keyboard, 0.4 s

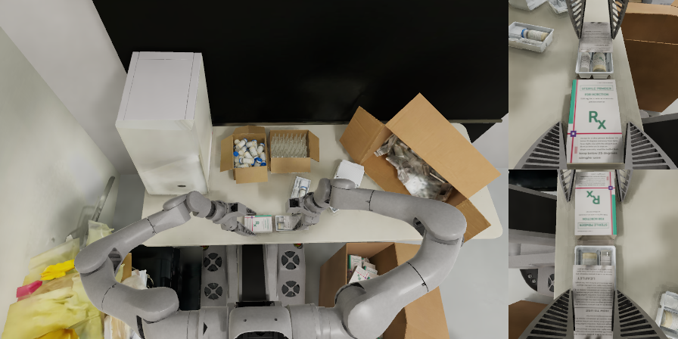R 183 1275 397, -22 98 0, -1 0 100, 52. L 13 1311 397, 64 77 2, 2 0 -100, 81. Camera 1335, 1 90 44, 100 -1 0

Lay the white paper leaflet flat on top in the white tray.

R> a17 f10 w1 x3 L> x4
